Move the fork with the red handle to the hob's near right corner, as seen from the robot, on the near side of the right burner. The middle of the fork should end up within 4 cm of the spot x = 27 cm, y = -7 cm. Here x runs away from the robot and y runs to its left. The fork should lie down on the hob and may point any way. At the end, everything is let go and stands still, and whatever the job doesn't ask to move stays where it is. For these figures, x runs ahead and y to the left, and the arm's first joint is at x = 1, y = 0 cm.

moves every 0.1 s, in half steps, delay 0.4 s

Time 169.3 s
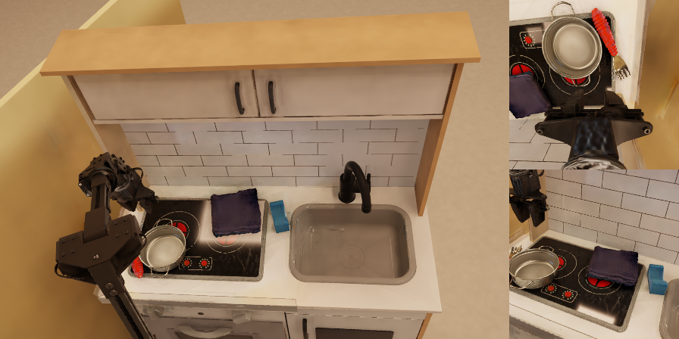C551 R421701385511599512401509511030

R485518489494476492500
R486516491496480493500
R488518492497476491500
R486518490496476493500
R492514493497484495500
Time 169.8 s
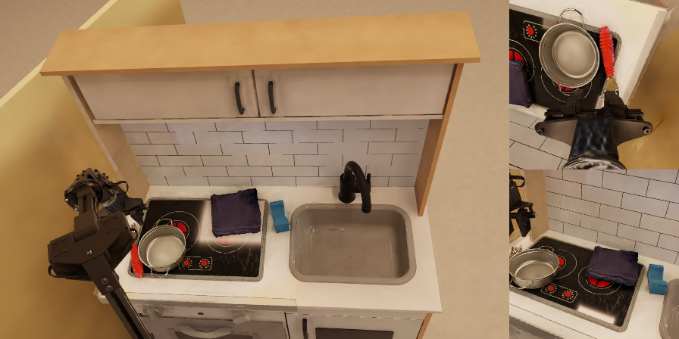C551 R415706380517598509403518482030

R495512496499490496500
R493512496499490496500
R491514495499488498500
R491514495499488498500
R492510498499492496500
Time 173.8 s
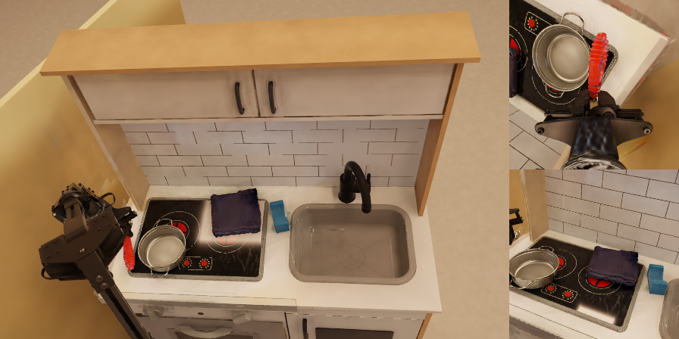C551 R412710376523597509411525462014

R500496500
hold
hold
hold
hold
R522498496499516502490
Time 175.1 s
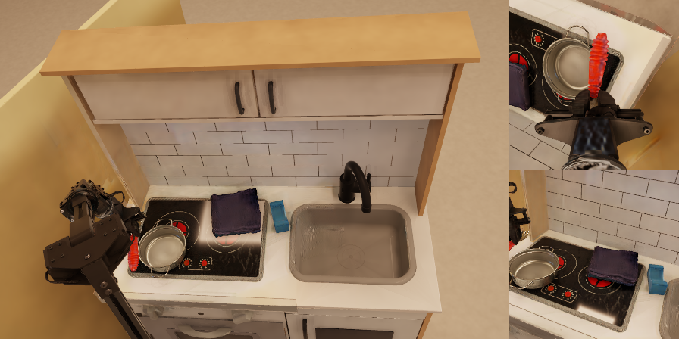C551 R420707374522597505405523480014

R563504492503542503490
R563506492503542503490
R563506492504544501490
R561506492504544501490
R562506490503542503490
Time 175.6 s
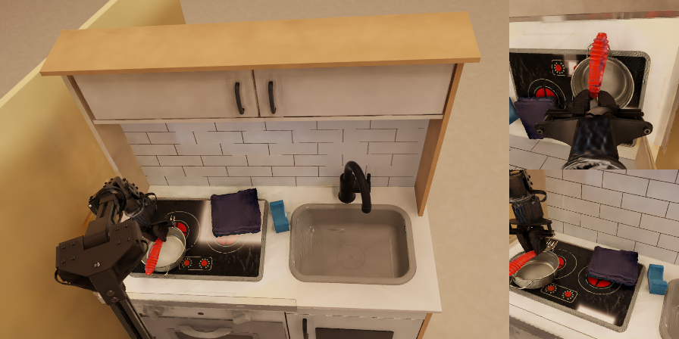C551 R434708372521598499403521514014

R564506490503542503490
R564506490505544504490
R564506490503544503490
R564508488503544503490
R564510488503544503490
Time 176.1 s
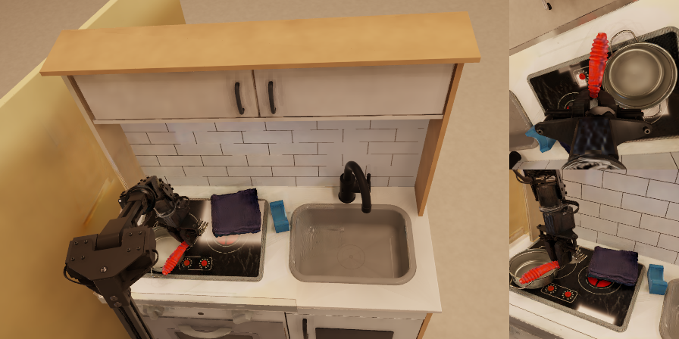C551 R448709370518598494413519546014

R560518489504544501490
R551524490502540501490
R536520490499528502490
R523526492499514502490
R516528495500506500490
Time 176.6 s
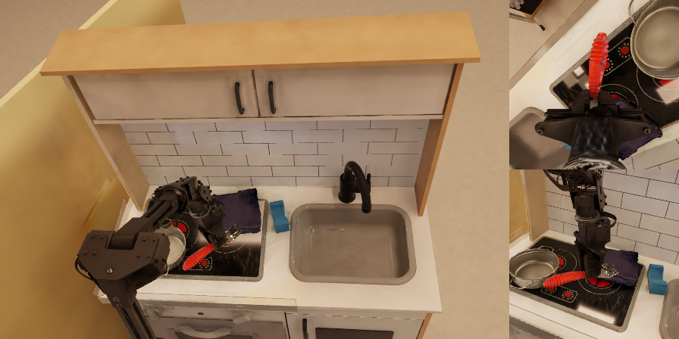C551 R462710368513599493435514574014

R512528493
R512526493
R511520497
R509520497
R507520496
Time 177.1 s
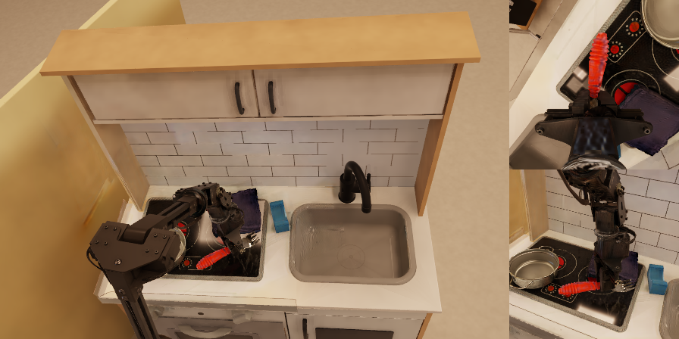C551 R467715367511599492443513581014

R506520495
R503518497
R503512497
R505508497
R505506497
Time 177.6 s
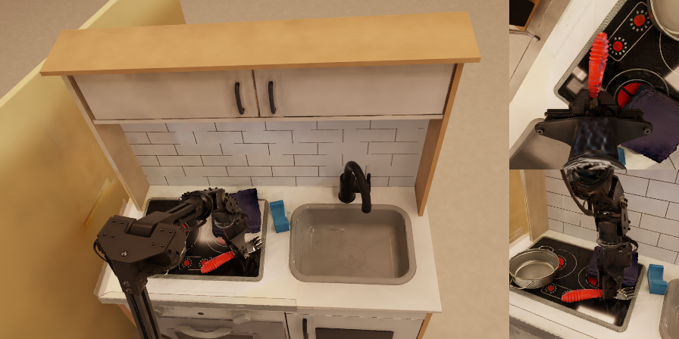C551 R469718367511599492444513582014

R505504497
R503506497
R503506497
R503504497
hold
hold
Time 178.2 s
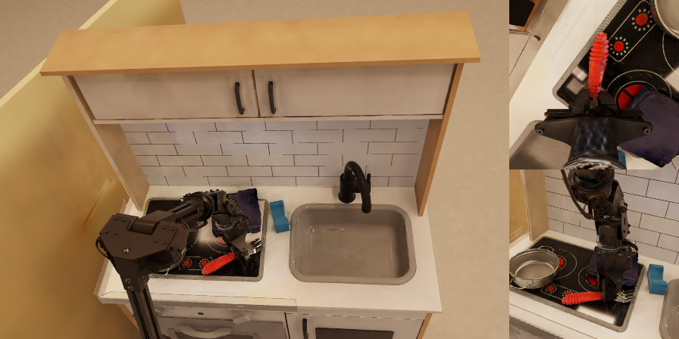C551 R469719367511599491444513582014

hold
R500500500500502500519
R500500500500500500519
R500500500500500500515
hold
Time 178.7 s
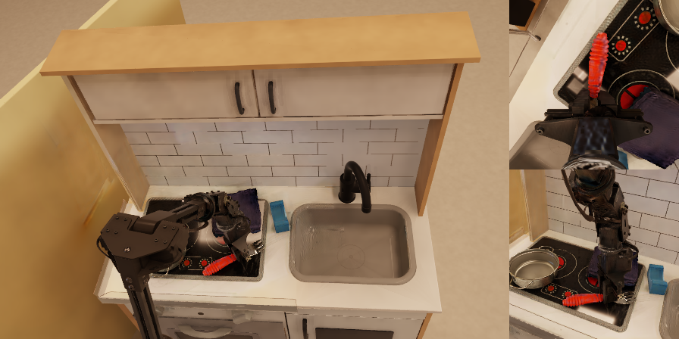C551 R469720367511599491444513582014

hold
hold
hold
R500482500
R500462500
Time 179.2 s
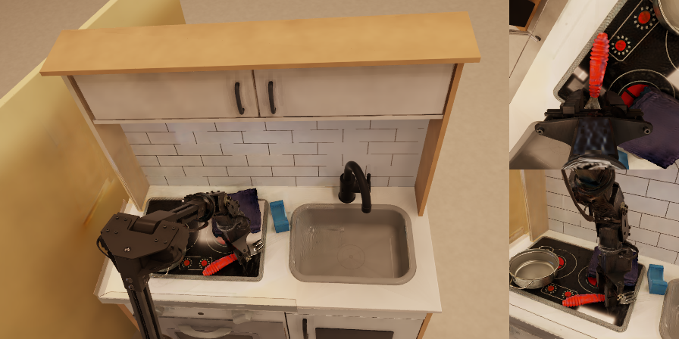C551 R469720367511599491445513582032

R499442498500500500524
R500426500504500501524
R499428502504500501513
R500436500
R499462502
R499482504
R498494501
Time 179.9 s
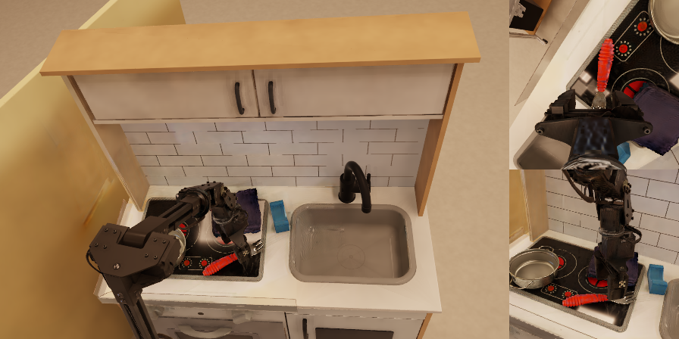C551 R469709364511599488446516582055

R497494503
R497494503
R498496501
hold
hold
hold
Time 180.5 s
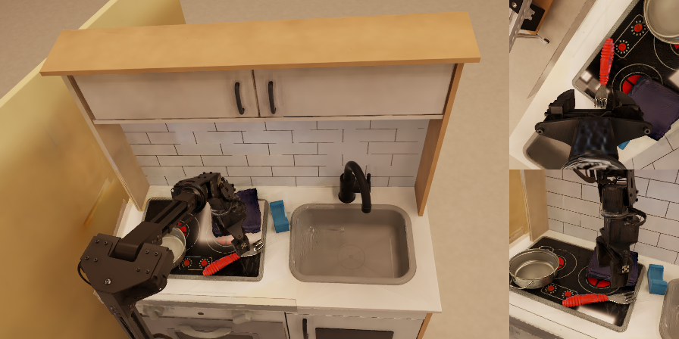C551 R469704364511599489446515583055

hold
hold
hold
hold
hold
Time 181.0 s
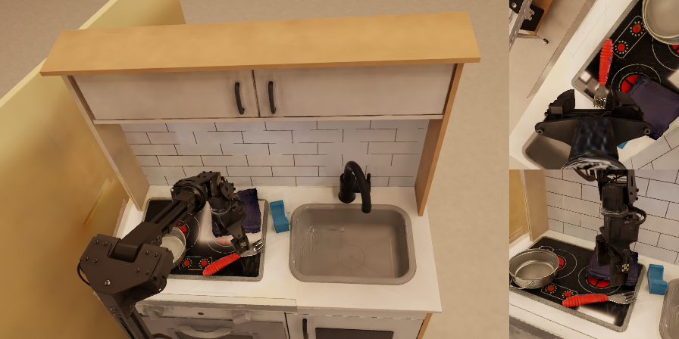C551 R469704365511599489446515583055

hold
hold
hold
hold
hold
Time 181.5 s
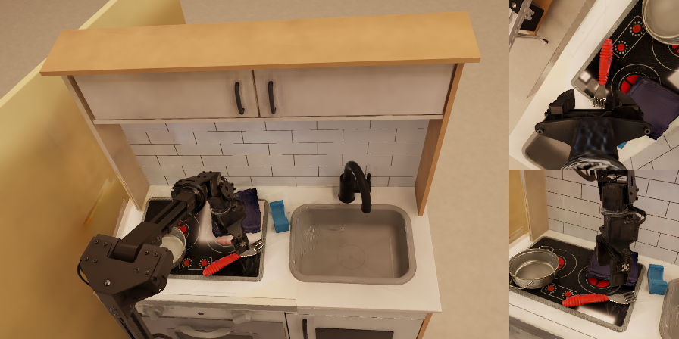C551 R469704365510599489446515583055

hold
hold
hold
hold
hold
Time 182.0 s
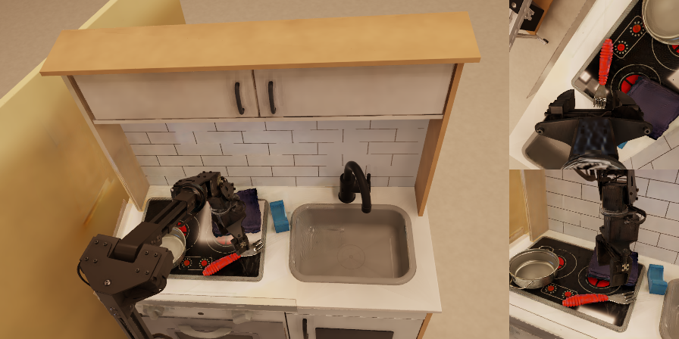C551 R469704365510599489446515583055

done
